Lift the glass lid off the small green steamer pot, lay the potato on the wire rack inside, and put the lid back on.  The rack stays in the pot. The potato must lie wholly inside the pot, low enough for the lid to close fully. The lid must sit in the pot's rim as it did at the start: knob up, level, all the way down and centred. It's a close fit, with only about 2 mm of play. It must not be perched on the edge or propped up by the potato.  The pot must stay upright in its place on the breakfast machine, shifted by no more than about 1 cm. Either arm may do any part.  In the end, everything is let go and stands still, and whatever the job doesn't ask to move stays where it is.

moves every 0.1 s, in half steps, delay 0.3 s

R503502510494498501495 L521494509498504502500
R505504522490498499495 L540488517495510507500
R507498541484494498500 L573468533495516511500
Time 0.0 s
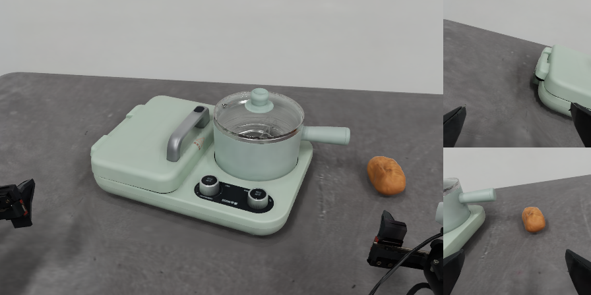C536 R568609361503518598598519493091 L422611380515520597596473491091

R511494555480492499500 L592452545496520515500
R515494569475488497500 L607448551496524517500
R516500577471486498500 L610450553496524517500
R516504581467486496500 L612458552492524517500
R516510581463488497500 L614462552490526519500
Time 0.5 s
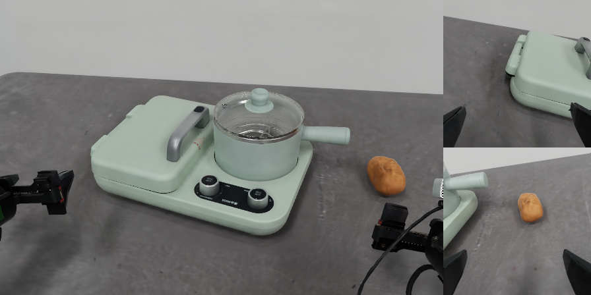C536 R571612371500537593598518492086 L441606387528530591595480477091

R518520576461488497500 L613470550488526520500
R517528572460488499500 L615478546487528522500
R517532568460488499500 L616482544486530520500
R517532568460488499500 L618486543485530522500
R516534564460488499500 L618490543485530522500
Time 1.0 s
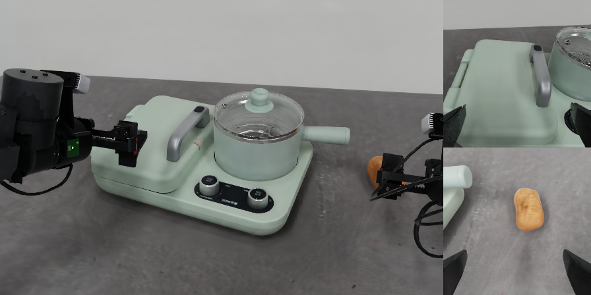C536 R576614390493563578599515496086 L469596399542542581590490458091

R514534565458488499500 L618492543485530522500
R513534553462490499500 L614496540485530522500
R510534543466490500500 L612498538485530522500
R508528527474494499500 L584504528486524520500
R504522518482494500500 L558512515488518516500
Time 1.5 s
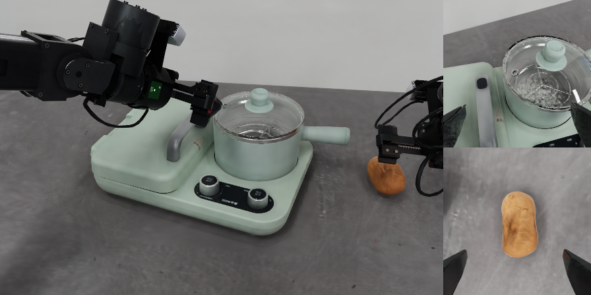C536 R580620408488583555599514500086 L497589411552555565580497439091

R501516506488496500500 L529518504491510511500
R498512500494498501500 L512518500495506507500
R498510496 L504518499497502504500
R498508498 L506514501
R498508498 L506514501
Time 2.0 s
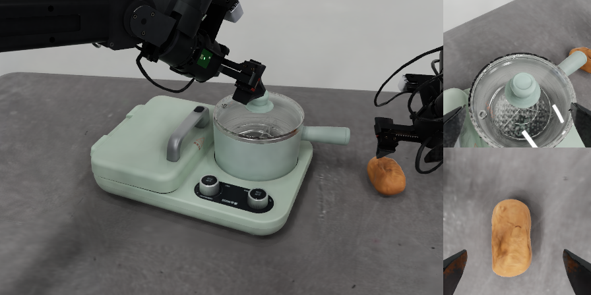C536 R582623413486589544599514502086 L509588415554564555572499431091

R498508500 L504514501
R498508500 L504512499
R498506500 L502506500
hold
hold
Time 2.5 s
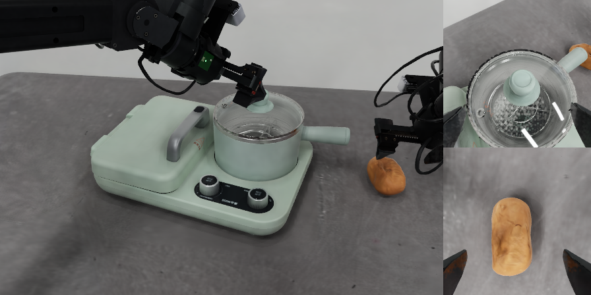C536 R582624412486589543599515502086 L509589416553565555572499431091

hold
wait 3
R493514493496502499489 L513508508500500500460
R486530488492504499489 L528516515500500500460
R486546498492504499494 L535530520500500500471
R492552513 L536532526500500500490
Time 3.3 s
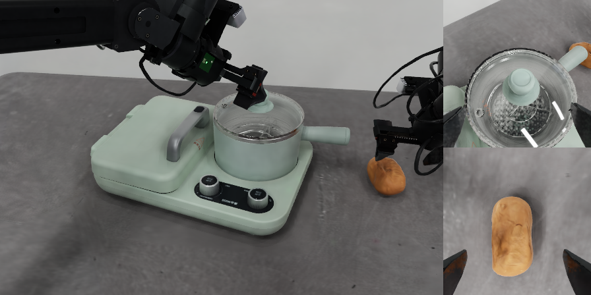C536 R581625412486590542599514502079 L511590416553565554572499430069

R496544517 L526524527
R498534514 L519518524
R500524514 L514512518
R500524512 L512512517
R501514506502502500460 L505506511502498498460
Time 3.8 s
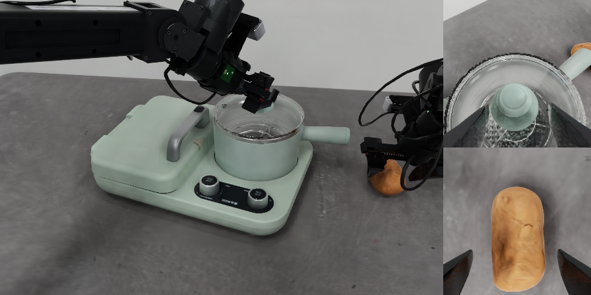C536 R578634413487591539599514500076 L518597421553566553571499430051

R501506504502502500460 L501502508502498498460
R502500502502502500460 L499498504502498498462
R502500502500502500460 L504498501502500498470
R502500500500502500460 L502498500500500498470
R502500500500502500460 L502498500500500498470
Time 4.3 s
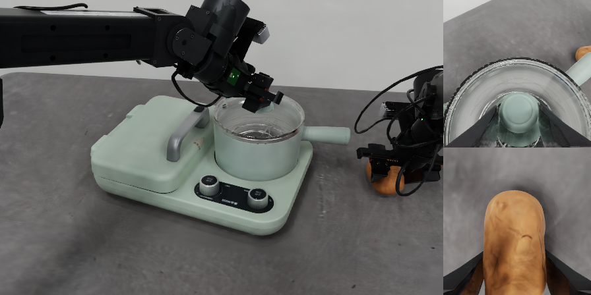C536 R578637415487591540599514500047 L519599423553565554572500430031

R500500500500500500460
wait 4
R503476490 L502476500
R507454479 L502454500
R499416478502496500490 L485436492
R486396482500492498490 L468430484
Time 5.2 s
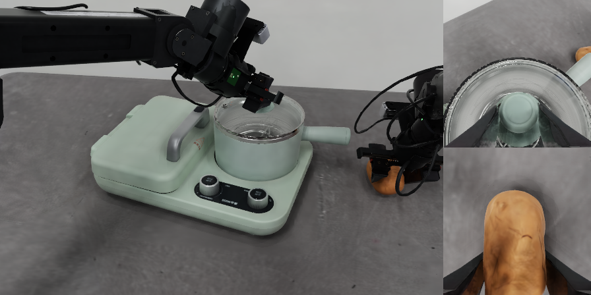C536 R578637414487591540599514499047 L519598423553566554572500430031

R467378492499486496490 L424452461502494500490
R455374494499484494490 L392470447504492499490
R437384494497482494490 L378482441504492499490
R423392496497482492490 L378480443506492497490
R397422499497480492490 L380476441508492497490
